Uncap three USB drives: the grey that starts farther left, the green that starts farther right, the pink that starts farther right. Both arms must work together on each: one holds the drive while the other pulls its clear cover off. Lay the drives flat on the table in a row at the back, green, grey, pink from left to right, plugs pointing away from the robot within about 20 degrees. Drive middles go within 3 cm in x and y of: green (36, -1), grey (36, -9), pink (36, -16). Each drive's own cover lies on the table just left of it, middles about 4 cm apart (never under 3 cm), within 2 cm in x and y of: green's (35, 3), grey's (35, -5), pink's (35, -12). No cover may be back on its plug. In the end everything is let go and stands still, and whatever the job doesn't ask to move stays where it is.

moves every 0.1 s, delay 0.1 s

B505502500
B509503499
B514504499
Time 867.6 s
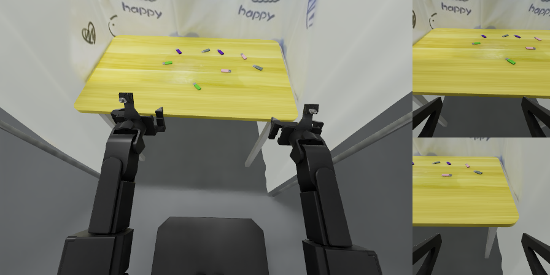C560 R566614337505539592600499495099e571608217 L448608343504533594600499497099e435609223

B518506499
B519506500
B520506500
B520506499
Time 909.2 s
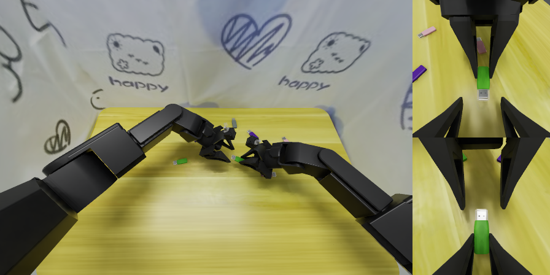C560 R528633310433571524535501594017e612587244 L521631314574562474466500406047e426584288

L505501496
L505500496
L505500497
L504500497
L504501496
L503500497
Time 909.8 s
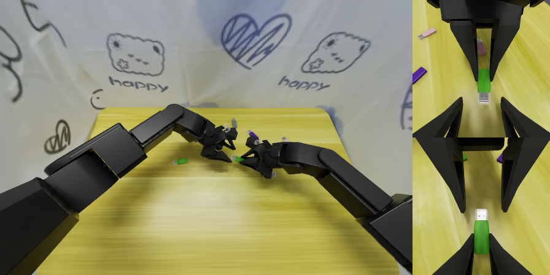C560 R528633310433571524535501594017e612587244 L521631314574562474466500406047e426584288

L502501498
L501501498
L500501498
hold
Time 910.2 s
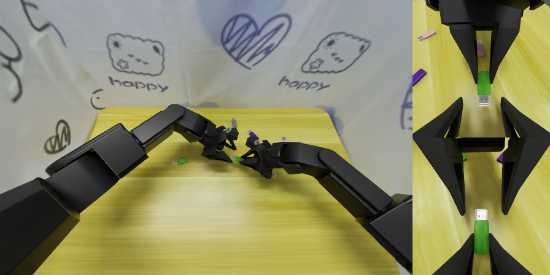C560 R528633310433571524535501594017e612587244 L522631314574562473466500406047e427584288

hold
hold
hold
L500500500500500500460
L500500500500500500460
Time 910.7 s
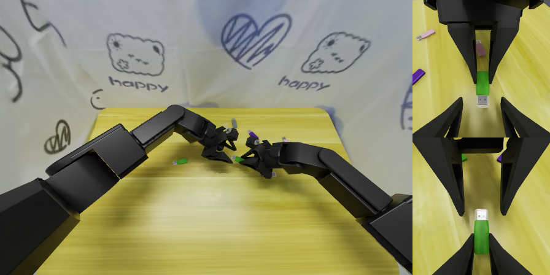C560 R528633310433571524535501594017e612587244 L522631313574562473466500406033e427584288

L500500500500500500467
L500500501500500500486
L500500501500500500486
L500500501500500500486
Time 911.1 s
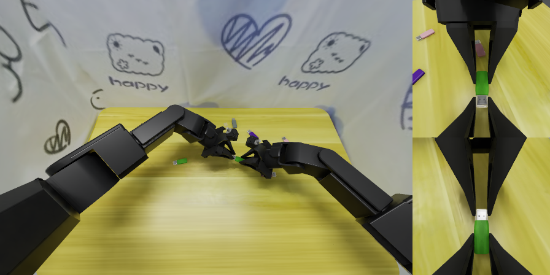C560 R528633310433571524535501594017e612587244 L522631313574562473465500406015e426584288

L499499501
L498499501
L491498504
L484497506
L474496514500496501490
L463497523501492503490
R502501502 L462498524502492503490
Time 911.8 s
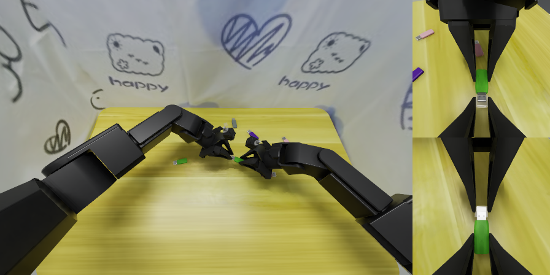C560 R528633310433570524534501594017e612587244 L516631315574562474468498405015e423583287

R499500506 L466497527501489503490
R497501510500503499490 L470496530501486503490
R495500513500503500490 L469498530502486503490
R491500514499506500490 L466501529501486503490
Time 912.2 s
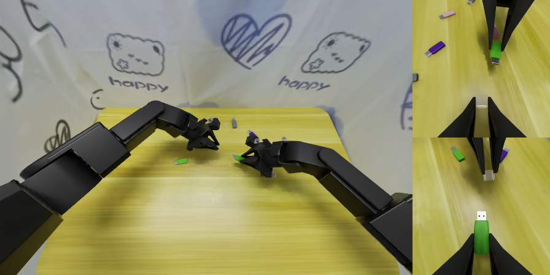C560 R529633312435572526536500593017e611587245 L506631325575565487484499401015e416581286

R488501518498511500490 L467502529500485503490
R483499517498511502490 L469504527500486503490
R484499518498512502490 L466505527500485503490
R486500520498513501490 L465506529499484504490
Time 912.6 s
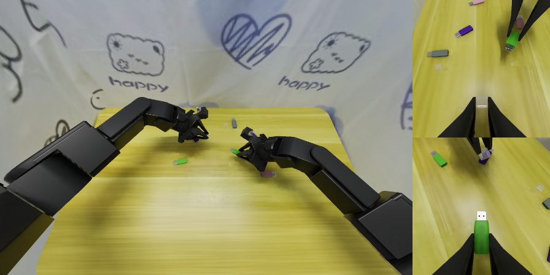C560 R526633319441574534550501586017e605591246 L497631336574568502502500400015e412580284

R486501518498513501490 L466506527499486503490
R485502520498514500490 L467506528499486503490
R484502523497516500490 L465505531500484504490
R484501517497512501490 L471502525500488503490
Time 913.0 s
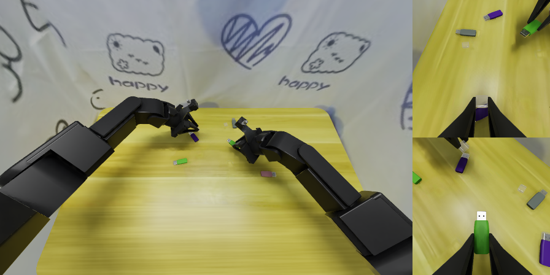C560 R523634328451576543568501574017e597596247 L488633346569571515521500402015e410580283

R484502519498513501490 L477501517500493502490
R487503527498518499490 L480501516500495501490
R480502530497520500490 L484498514501497501490
R476500529497519501490 L487495512
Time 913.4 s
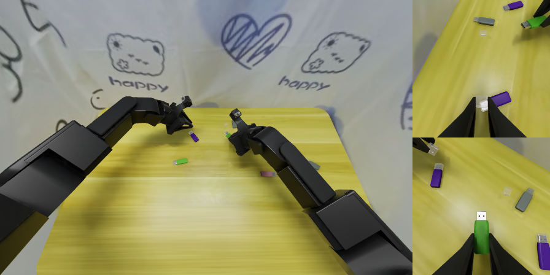C560 R520635337465579551583501555017e584601250 L484636350567572518527499404015e410579283

R479503528496519501490 L490495508
R482506528496519500490 L491496506
R481508528496519499490 L490496506
R480509526496518499490 L492497505
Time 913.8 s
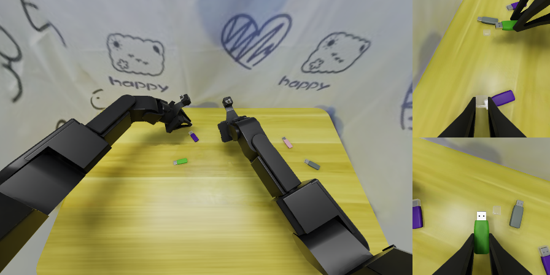C560 R516636348483581557596500529017e568604256 L483635351567572519527499404015e409579283

R483507515496510501490 L495498504
R487511511496508501490 L498499501
R493513512497511499490
R488513512497509500490
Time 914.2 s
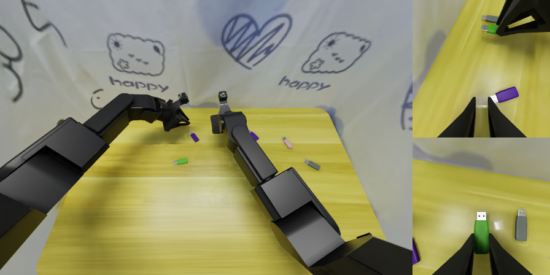C560 R514640354494583556599499512017e558603262 L481634352566572519528500404015e409578283

R483507510498506501490e484492518
R490509505498504500490e495493515
R492510502
R496512499
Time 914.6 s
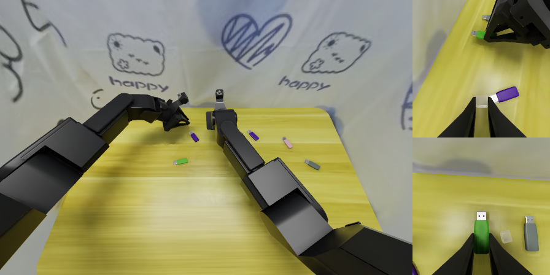C560 R510641358497583556600500506017e554601266 L481634352566572520528500404015e409578283

R497512498
R497511499
R496509499e503497507
R497508498e504496508
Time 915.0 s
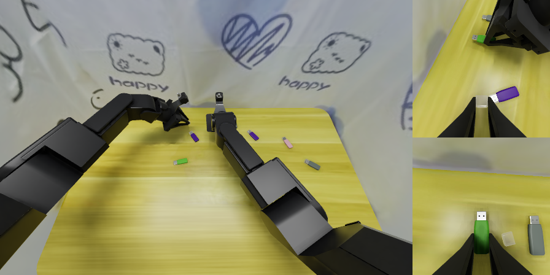C560 R510645357496584554600502505017e554601267 L481634352566572520528500404015e409578283

R500502501
R504503502
R502503501
R501502501
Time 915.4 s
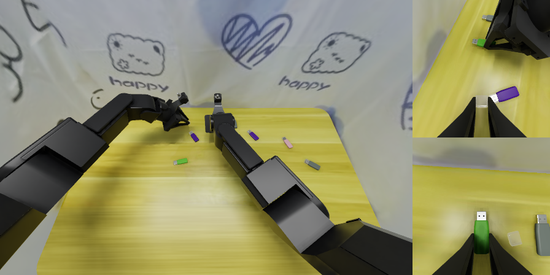C560 R509645357496583555600500507017e555600268 L481634352566572520528500404015e409578283

R501502500
hold
hold
hold
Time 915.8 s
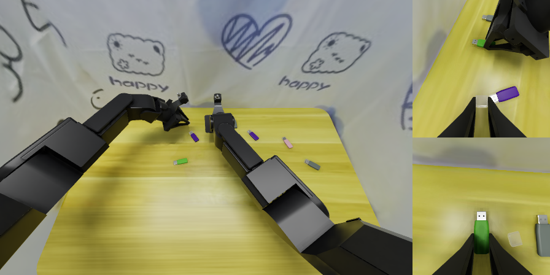C560 R509646357496584555600500507017e555600269 L481634352566572520528500404015e409578283

hold
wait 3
R500500500500500500517
R500500500500500500517
R500500500500500500514
